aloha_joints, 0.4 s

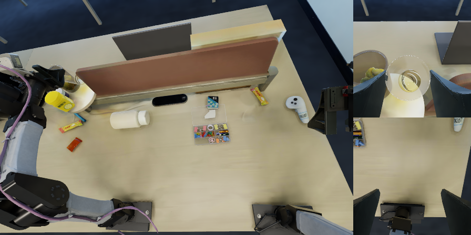R joints -11 85 110 -88 -7 -11, 273 -348 315, 46 3 -89, 4 -100 -2, 87. L joints 32 108 94 10 30 1, 532 539 332, 100 3 -5, 3 -100 2, 60. Camera 149 -11 715, 37 14 -92, -1 -99 -15
[0.556, 1.885, 1.649, 0.176, 0.527, 0.013, 0.69, -0.184, 1.492, 1.917, -1.532, -0.115, -0.192, 1.00]

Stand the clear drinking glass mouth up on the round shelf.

[0.549, 1.931, 1.711, 0.206, 0.528, 0.028, 0.48, -0.184, 1.492, 1.917, -1.532, -0.115, -0.192, 0.99]
